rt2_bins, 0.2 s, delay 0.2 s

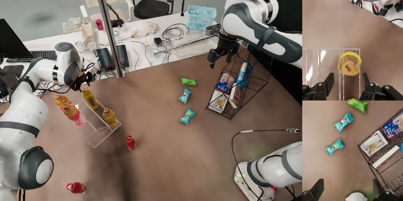R 497 -456 450, -16 -3 -99, 5 -100 2, 88. L 747 257 244, 14 7 -99, 48 -88 1, 56. Camera 52 55 1047, 50 -17 -85, -31 -95 0

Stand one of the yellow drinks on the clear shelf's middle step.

0 128 128 128 128 128 128 0 133 130 115 130 123 128 92
